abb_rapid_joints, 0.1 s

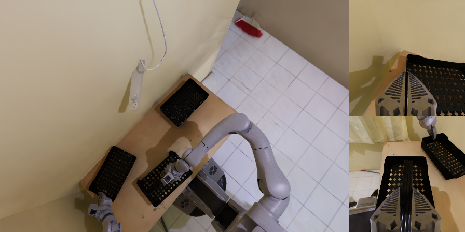R joints 13 -37 -105 -122 78 -47 -4, 360 108 123, 5 49 -87, 100 -9 1, 38. L joints -11 78 123 -93 -117 -1 18, 607 490 66, 66 9 -75, 31 -94 16, 6. Camera 400 -34 1366, 16 -16 -97, -72 -69 -1
T_ROB_R: MoveAbsJ [13.3,-37.4,-105.5,-121.9,77.7,-46.5,-3.8], vmax, fine, tool0;
T_ROB_R: g_MoveTo 38.1;
T_ROB_L: MoveAbsJ [-10.9,78.3,123.2,-92.7,-116.7,-1.1,18.1], vmax, fine, tool0;
T_ROB_L: g_MoveTo 5.6;

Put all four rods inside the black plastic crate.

T_ROB_R: MoveAbsJ [10.7,-36.2,-107.2,-119.3,74.4,-44.3,-3.0], vmax, fine, tool0;
T_ROB_R: g_MoveTo 30.9;
T_ROB_L: MoveAbsJ [-9.1,76.5,123.5,-90.9,-117.2,-2.6,17.1], vmax, fine, tool0;
T_ROB_L: g_MoveTo 0.0;
